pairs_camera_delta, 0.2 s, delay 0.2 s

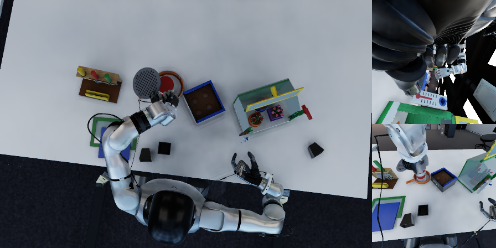R 198 108 1398, -10 -99 7, 99 -10 -1, 38, tips -14 -71 135, -14 -123 132, 0 -81 80, 14 -82 76, 29 -85 72. L -110 -103 1345, -63 -68 38, 46 8 89, 4, tips -4 83 129, -8 101 127, -1 80 80, 14 84 74, 31 84 74. Camera 1461, 0 -15 -99

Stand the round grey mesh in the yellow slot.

R: position x=+0 y=+0 z=+0 rotation rx=+0.0 ry=-0.1 rz=+0.1 grip=+2 thumb thumb_x=+0 thumb_y=-1 thumb_z=+0 index index_x=+0 index_y=+0 index_z=+0 | L: position x=-37 y=+11 z=-24 rotation rx=-4.6 ry=+21.7 rz=-28.6 grip=-4 ring ring_x=+0 ring_y=+0 ring_z=+0
